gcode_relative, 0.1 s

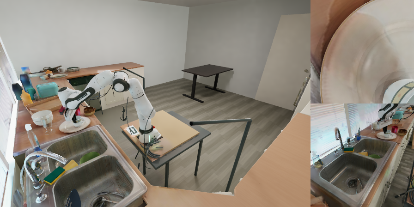R 514 -367 76, -8 -13 -99, -49 -86 15, 5. Camera 645 979 814, -55 -71 -44, -79 62 0

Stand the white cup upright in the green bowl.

G91 G1 X-0.4 Y-0.1 Z2.4 A0.0 B0.0 C0.0 S0.0
